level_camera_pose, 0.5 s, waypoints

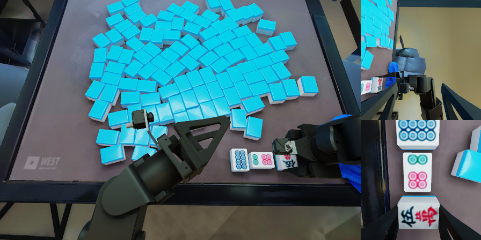R 242 451 86, -27 96 1, 1 -1 100, 50. L 58 296 101, 81 -1 59, -1 -100 0, 64. Camera 485, -1 93 37, 100 1 0
R560613272473596501501499600050 L515574275581499559499400500064

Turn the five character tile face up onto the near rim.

R561616271473596499501501600039 L515574275581500559499400500065
